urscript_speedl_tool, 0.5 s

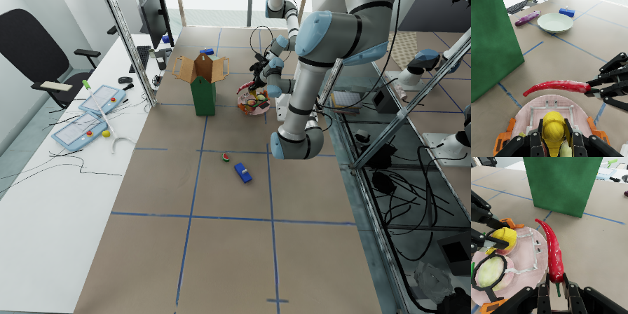R 143 903 1264, -53 80 -28, -42 4 91, 25. L 119 871 1138, -34 84 42, 78 0 62, 40. Camera 996, 1 83 57, 100 -1 0

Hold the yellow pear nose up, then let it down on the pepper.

speedl(in_tool([-0.001, 0.002, 0.001, 0.00, 0.00, 0.00]), a=5) # right
rq_move(254) # right
speedl(in_tool([0.000, 0.000, 0.000, 0.00, 0.00, 0.00]), a=5) # left
rq_move(255) # left
